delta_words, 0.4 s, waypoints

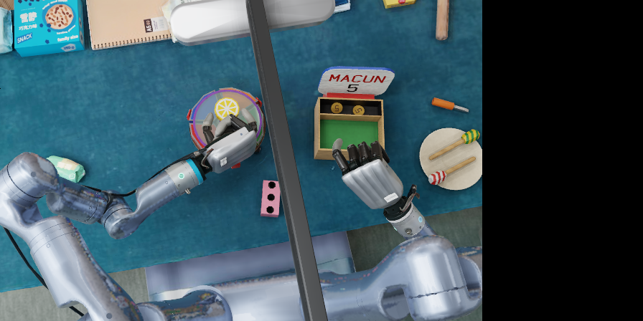R 204 994 327, -41 44 80, -66 -75 8, 31, tips -10 101 120, -23 124 146, -29 85 92, -45 83 82, -60 78 70. L -28 1014 398, -12 50 86, 99 0 13, 58, tips -1 85 126, 15 133 146, 19 66 66, 34 65 59, 50 71 53. Camera 1221, 0 96 29, 100 0 0

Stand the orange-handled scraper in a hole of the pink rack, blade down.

R right 83 down 23 away 50 tipnear 24 cw 13 tipleft 4 close 1 L right 1 up 65 near 13 tipnear 1 tipright 1 open 7t500500500i500499500
